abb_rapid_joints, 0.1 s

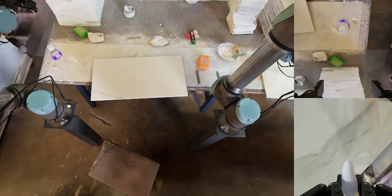R joints 32 -75 123 -163 -91 3, 414 -921 87, 20 -37 -91, 87 49 0, 30. L joints 72 -127 112 -103 -81 -16, 372 561 424, 48 0 -88, 0 100 0, 88. Camera -311 -25 1015, 41 1 -91, 4 -100 1
T_ROB_R: MoveAbsJ [32.4,-74.5,123.0,-163.5,-91.4,2.6], vmax, fine, tool0;
T_ROB_R: g_MoveTo 30.0;
T_ROB_L: MoveAbsJ [72.0,-126.9,111.9,-102.9,-81.5,-16.0], vmax, fine, tool0;
T_ROB_L: g_MoveTo 87.6;

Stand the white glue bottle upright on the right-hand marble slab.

T_ROB_R: MoveAbsJ [31.6,-73.7,124.5,-165.8,-91.0,1.7], vmax, fine, tool0;
T_ROB_R: g_MoveTo 0.0;
